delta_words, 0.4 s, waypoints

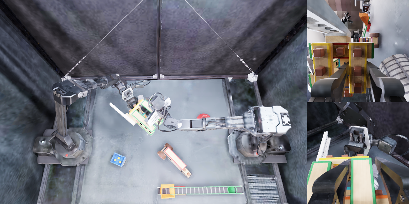R -59 822 356, -72 30 62, 64 -3 77, 39. L -100 914 344, 57 12 -81, -6 99 10, 31. Camera 1056, -2 92 40, 100 2 0

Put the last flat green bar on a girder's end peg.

R right 29 down 1 near 25 tipnear 1 tipright 1 close 1 L left 3 down 1 away 5 ccw 1 close 31
